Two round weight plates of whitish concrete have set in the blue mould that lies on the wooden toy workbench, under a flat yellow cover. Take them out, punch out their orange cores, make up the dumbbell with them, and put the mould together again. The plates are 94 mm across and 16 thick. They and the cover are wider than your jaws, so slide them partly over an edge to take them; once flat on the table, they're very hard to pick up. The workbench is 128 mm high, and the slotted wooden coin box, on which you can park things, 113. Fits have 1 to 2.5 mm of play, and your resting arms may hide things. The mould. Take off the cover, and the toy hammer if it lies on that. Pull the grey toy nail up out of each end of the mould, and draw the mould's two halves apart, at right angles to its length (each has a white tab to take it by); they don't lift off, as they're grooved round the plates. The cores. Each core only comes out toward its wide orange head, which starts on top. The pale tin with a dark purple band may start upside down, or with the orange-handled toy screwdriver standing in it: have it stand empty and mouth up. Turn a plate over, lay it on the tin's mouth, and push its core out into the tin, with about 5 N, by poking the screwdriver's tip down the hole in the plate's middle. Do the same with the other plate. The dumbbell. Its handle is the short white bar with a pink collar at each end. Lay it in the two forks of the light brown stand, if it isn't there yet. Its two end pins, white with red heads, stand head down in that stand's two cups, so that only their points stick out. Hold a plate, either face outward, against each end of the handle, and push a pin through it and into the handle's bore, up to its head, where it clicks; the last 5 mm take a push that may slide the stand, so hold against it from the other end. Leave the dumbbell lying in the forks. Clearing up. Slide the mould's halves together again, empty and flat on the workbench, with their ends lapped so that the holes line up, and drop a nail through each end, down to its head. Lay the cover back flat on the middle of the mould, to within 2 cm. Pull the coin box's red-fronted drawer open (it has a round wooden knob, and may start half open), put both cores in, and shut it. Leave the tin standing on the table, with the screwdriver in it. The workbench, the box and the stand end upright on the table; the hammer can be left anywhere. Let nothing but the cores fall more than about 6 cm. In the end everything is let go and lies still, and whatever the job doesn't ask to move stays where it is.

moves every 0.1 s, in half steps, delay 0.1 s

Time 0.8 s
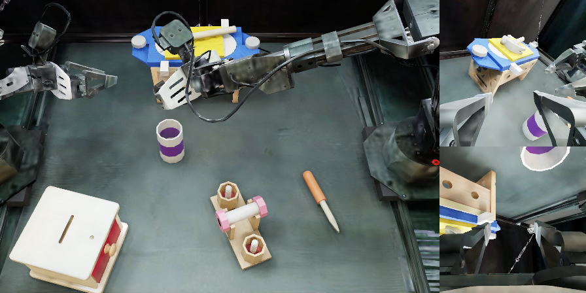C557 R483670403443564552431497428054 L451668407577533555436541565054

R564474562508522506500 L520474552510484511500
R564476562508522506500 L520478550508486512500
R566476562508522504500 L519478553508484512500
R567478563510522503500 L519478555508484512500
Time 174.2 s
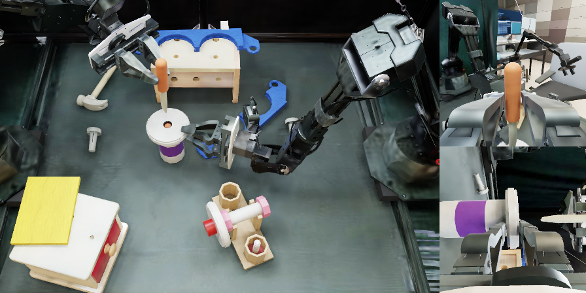C557 R489686383405499533501400501016 L483647385574505432568500574020

L503518508492502494490
L500514506494500496490
L502510506495500498490
L501506504
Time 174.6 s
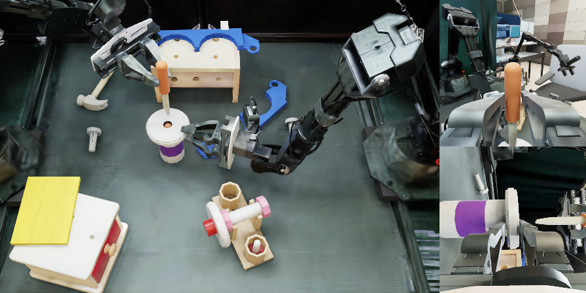C557 R489686383405499533501400501016 L483649385573503432568499573020

L501506504
L501504504
L501504504
L501504504
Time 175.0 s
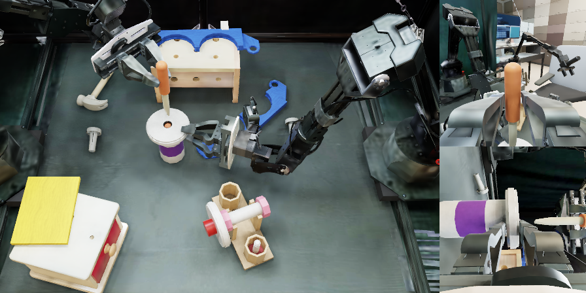C557 R489686383405499533501400501016 L483650386573502432568500573020

hold
hold
hold
hold
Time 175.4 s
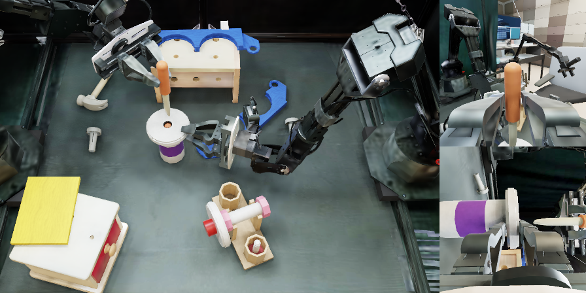C557 R489686383405499533501400501016 L483650386573501432568500573020

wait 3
L497510497502500499490
L496516495
L495516493501500497490
L496516495
L499514496
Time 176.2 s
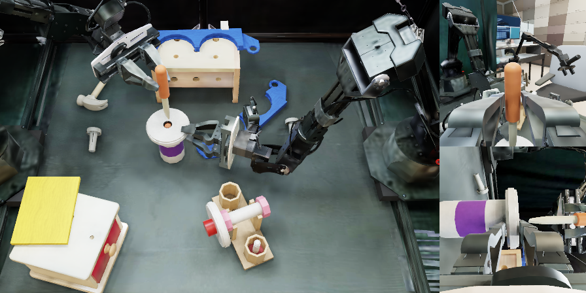C557 R489686383405499533501400501016 L482652385573501432568498573020

L498516494502500499490
L499510496
L501512497
L504514499
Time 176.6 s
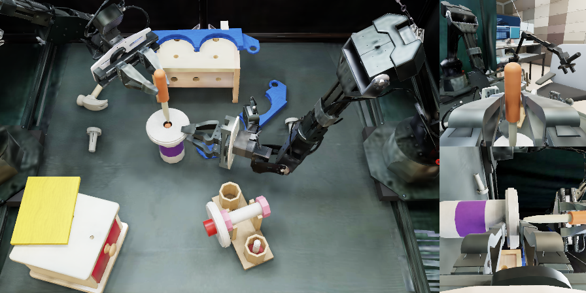C557 R489686383405499533501400500016 L482654385573501432568497573020

L504512499
L501506497
L501502496
L501504496
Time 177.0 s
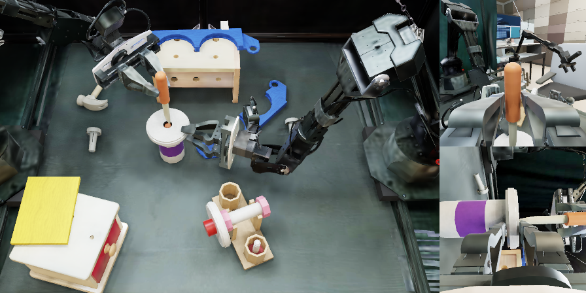C557 R489686383405499533501400500016 L482656385574501432568497574020

L501502496
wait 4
L499504498
L499506498
L499510498
L499512498
L497518499
L495524498
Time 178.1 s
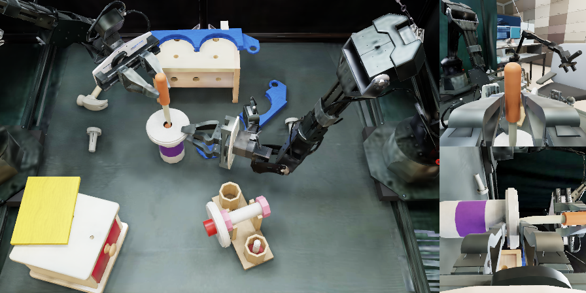C557 R489687383405499533501400500016 L482657385574499432568497574020

L495522498
L497526497
L497532499
L500500500500500500490
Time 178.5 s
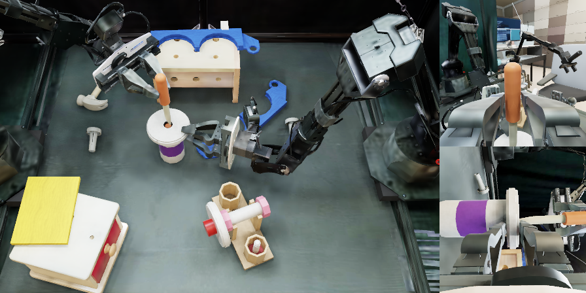C557 R489687383405499533501400501016 L482657385574497433567495574020

hold
L500504500
L499504498
L498488501
L497472503
L494460508
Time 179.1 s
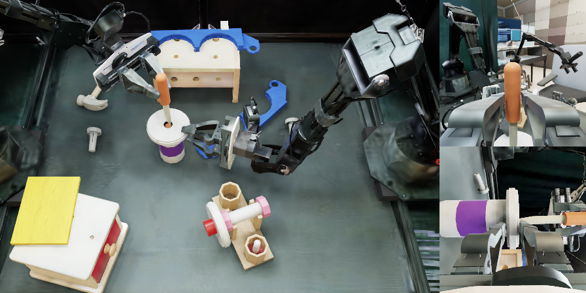C557 R489687383405499533501400501016 L482656385574499433567497574020

L496450512
L498458513502500495490
L500470513504500492490
L501478508504500494490
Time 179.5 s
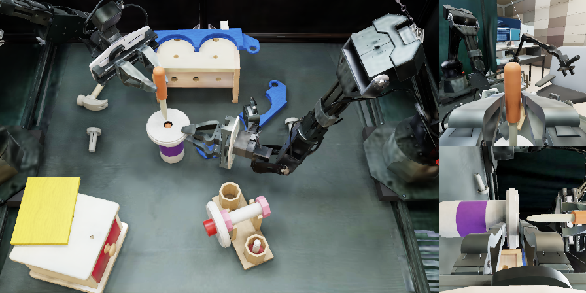C557 R489687383405499533501400500016 L481652385573499432568498573020

L501482508
L501482508
L501482508
L502486506
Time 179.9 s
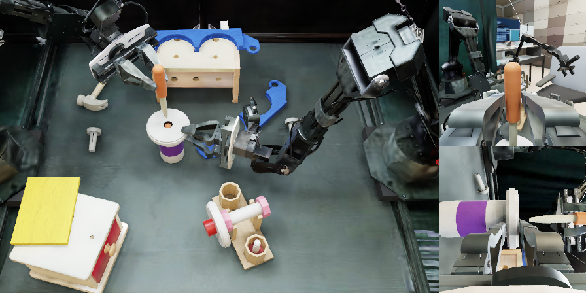C557 R489687383405499533501400500016 L481651386574499432568496573020

L501492502
L500496500
hold
hold
